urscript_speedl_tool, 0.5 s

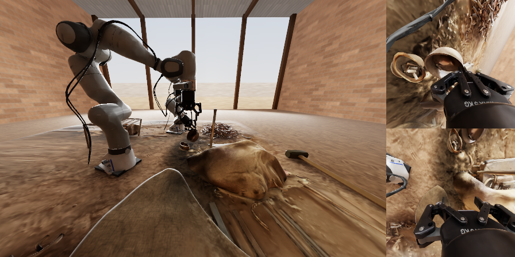R -27 130 615, -1 100 0, 98 1 19, 87. L 24 275 899, 68 73 4, 71 -67 21, 9. Camera 426, 0 27 96, 100 0 0

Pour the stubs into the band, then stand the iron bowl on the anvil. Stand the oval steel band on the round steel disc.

speedl(in_tool([0.000, 0.000, 0.000, 0.00, 0.00, 0.00]), a=5) # right
rq_move(1) # right
speedl(in_tool([-0.004, -0.029, 0.002, 0.07, 0.05, 0.17]), a=5) # left
rq_move(255) # left
